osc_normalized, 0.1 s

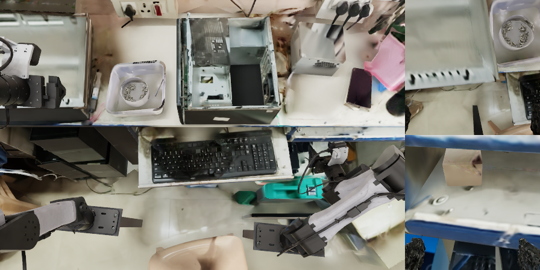R 326 -446 31, 89 24 -37, 25 -97 -3, 74. L 277 358 412, 47 0 -88, 1 -100 1, 94. Camera 6 -36 1009, 31 2 -95, 9 -100 1

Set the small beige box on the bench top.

[0.000, 0.001, -0.004, 0.003, 0.002, -0.003, -0.55, 0.000, 0.000, 0.000, 0.000, 0.000, 0.000, -1.00]
